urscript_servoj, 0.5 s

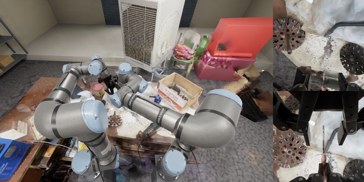R joints -39 -89 -106 -65 91 -4, 427 65 244, 10 16 -98, 82 -57 0, 7. L joints -80 -96 -95 -102 69 -41, 459 108 242, -30 -41 -86, 82 -58 0, 49. Camera -126 -59 955, 65 2 -76, 1 -100 -1
servoj([-0.6784, -1.5509, -1.8438, -1.1289, 1.5883, -0.0706]) # right
rq_move(234) # right
servoj([-1.3968, -1.6755, -1.6510, -1.7822, 1.2082, -0.7125]) # left
rq_move(112) # left

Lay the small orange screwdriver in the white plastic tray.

rq_move(254) # right
servoj([-1.4106, -1.6543, -1.6811, -1.7271, 1.2322, -0.7390]) # left
rq_move(109) # left
